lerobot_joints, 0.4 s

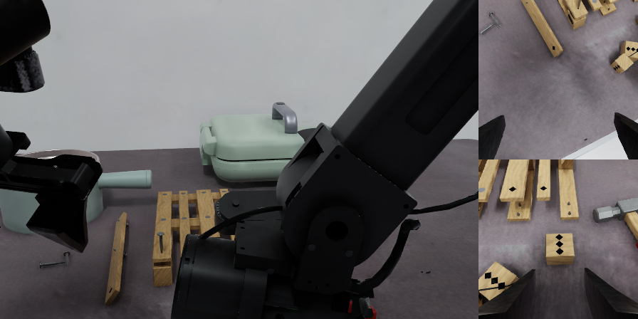R joints 82 103 49 -26 54 78, 180 -25 28, 81 -2 -58, -2 -100 0, 41. L joints -51 44 44 -62 -12 -22, 144 184 139, 45 -22 -87, -43 -90 0, 88. Camera -227 59 315, 94 -13 -30, -13 -99 0
{"right_j1.pos": 81.5, "right_j2.pos": 103.3, "right_j3.pos": 48.8, "right_j4.pos": -25.8, "right_j5.pos": 54.4, "right_j6.pos": 77.9, "right_grip.pos": 46, "left_j1.pos": -51.4, "left_j2.pos": 44.0, "left_j3.pos": 43.9, "left_j4.pos": -62.4, "left_j5.pos": -12.2, "left_j6.pos": -22.0, "left_grip.pos": 100}

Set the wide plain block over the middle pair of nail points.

{"right_j1.pos": 78.7, "right_j2.pos": 104.8, "right_j3.pos": 46.9, "right_j4.pos": -18.1, "right_j5.pos": 54.3, "right_j6.pos": 72.2, "right_grip.pos": 47, "left_j1.pos": -51.4, "left_j2.pos": 44.0, "left_j3.pos": 43.9, "left_j4.pos": -62.4, "left_j5.pos": -12.2, "left_j6.pos": -22.0, "left_grip.pos": 100}
